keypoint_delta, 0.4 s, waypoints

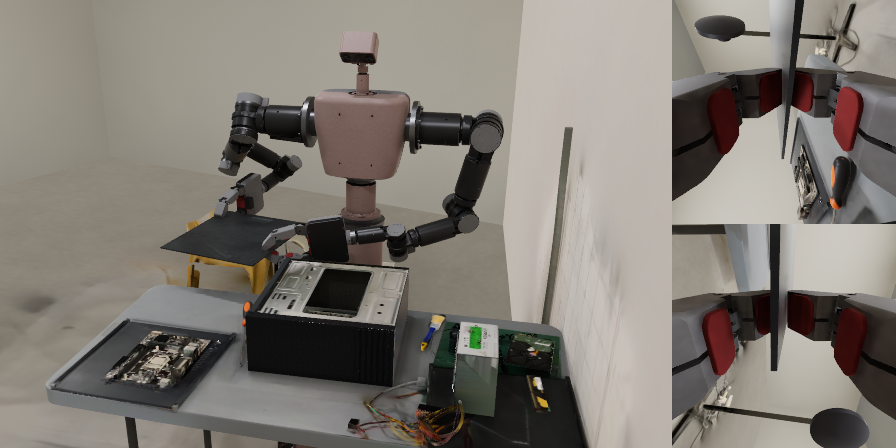R -412 773 2173, -44 13 -89, -6 -99 -11, 8. L -227 777 1900, -99 15 2, 15 99 0, 8. Camera 912, 0 34 94, 100 0 0

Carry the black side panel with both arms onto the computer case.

R509482492502491496503500498 L512482493497488496500497496
